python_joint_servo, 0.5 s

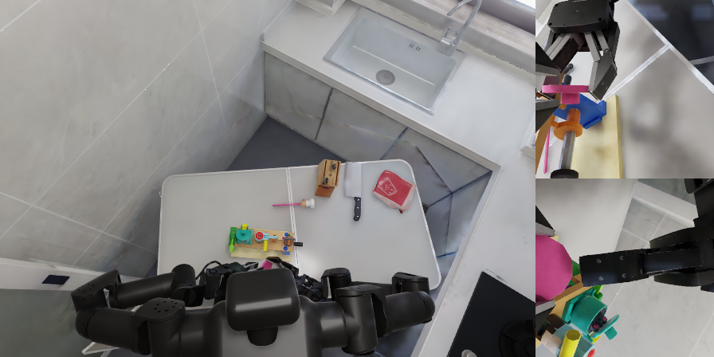R joints -10 -59 84 -114 12 -14 -28, 178 -19 142, 50 85 -17, 79 -37 49, 58. L joints -31 68 -82 -145 -98 -19 -28, 171 16 182, 23 -72 -66, 60 64 -48, 23. Camera 76 -20 1373, 35 -2 -93, -8 -100 0
right.servo_j([-0.178, -1.027, 1.458, -1.981, 0.204, -0.247, -0.492])
right.gripper.move(0.058)
left.servo_j([-0.535, 1.191, -1.433, -2.531, -1.708, -0.328, -0.492])
left.gripper.move(0.023)

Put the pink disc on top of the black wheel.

right.gripper.move(0.046)
left.servo_j([-0.534, 1.127, -1.437, -2.484, -1.699, -0.335, -0.522])
left.gripper.move(0.024)
